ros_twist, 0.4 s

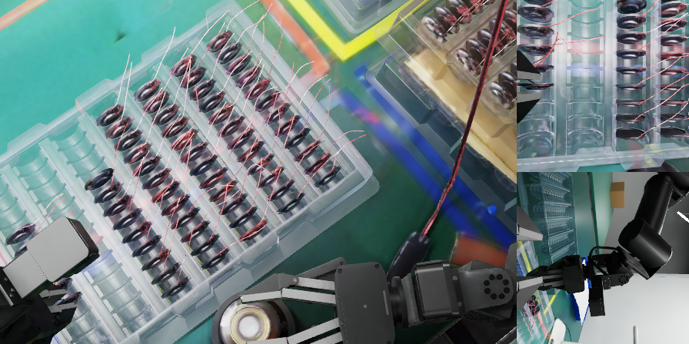R 223 7 177, 50 87 -3, 87 -50 0, 36. L 375 171 51, 0 -27 -96, -100 0 0, 13. Camera 187 32 884, 21 -15 -97, -60 -80 0

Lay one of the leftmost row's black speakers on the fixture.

right_twist: {linear: {x: 0.000, y: 0.000, z: 0.000}, angular: {x: 0.00, y: 0.00, z: 0.00}}
right_gripper: {position: 0.037}
left_twist: {linear: {x: -0.002, y: -0.001, z: -0.012}, angular: {x: 0.02, y: 0.02, z: -0.02}}
left_gripper: {position: 0.011}
